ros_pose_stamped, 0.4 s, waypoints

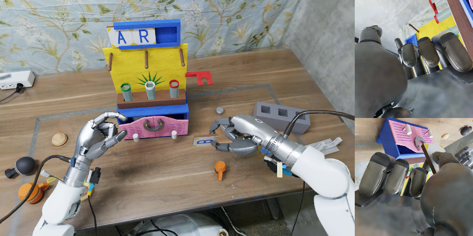R 403 -133 234, 16 72 -68, -99 13 -10, 6, tips -47 -152 231, -46 -166 231, -22 -139 139, -2 -145 133, 13 -153 127. L 459 96 290, -12 -95 28, 99 -11 3, 29, tips -53 150 218, -53 191 218, -21 150 135, -3 156 125, 14 163 110. Camera 108 26 793, 57 -12 -82, -20 -98 0
right_pose: {position: {x: 0.4027, y: -0.1325, z: 0.2340}, orientation: {x: -0.620, y: 0.674, z: 0.228, w: 0.329}}
right_gripper: {position: 0.0062}
right_thumb: {thumb_x: -0.0467, thumb_y: -0.1516, thumb_z: 0.2311}
right_index: {index_x: -0.0464, index_y: -0.1661, index_z: 0.2307}
right_middle: {middle_x: -0.0216, middle_y: -0.1395, middle_z: 0.1395}
right_ring: {ring_x: -0.0019, ring_y: -0.1447, ring_z: 0.1335}
right_little: {little_x: 0.0127, little_y: -0.1533, little_z: 0.1265}
left_pose: {position: {x: 0.4589, y: 0.0961, z: 0.2899}, orientation: {x: 0.456, y: 0.392, z: -0.591, w: 0.538}}
left_gripper: {position: 0.0293}
left_thumb: {thumb_x: -0.0527, thumb_y: 0.1505, thumb_z: 0.2175}
left_index: {index_x: -0.0527, index_y: 0.1908, index_z: 0.2181}
left_middle: {middle_x: -0.0206, middle_y: 0.1505, middle_z: 0.1353}
left_ring: {ring_x: -0.0029, ring_y: 0.1565, ring_z: 0.1255}
left_little: {little_x: 0.0142, little_y: 0.1634, little_z: 0.1100}

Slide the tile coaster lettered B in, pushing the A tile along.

right_pose: {position: {x: 0.4055, y: -0.0640, z: 0.2550}, orientation: {x: -0.554, y: 0.630, z: 0.324, w: 0.438}}
right_gripper: {position: 0.0000}
right_thumb: {thumb_x: -0.0469, thumb_y: -0.1512, thumb_z: 0.2313}
right_index: {index_x: -0.0464, index_y: -0.1662, index_z: 0.2307}
left_pose: {position: {x: 0.4396, y: 0.0782, z: 0.2653}, orientation: {x: 0.436, y: 0.348, z: -0.626, w: 0.544}}
left_gripper: {position: 0.0319}
left_thumb: {thumb_x: -0.0527, thumb_y: 0.1507, thumb_z: 0.2175}
left_index: {index_x: -0.0526, index_y: 0.1905, index_z: 0.2180}
left_ring: {ring_x: -0.0029, ring_y: 0.1564, ring_z: 0.1256}
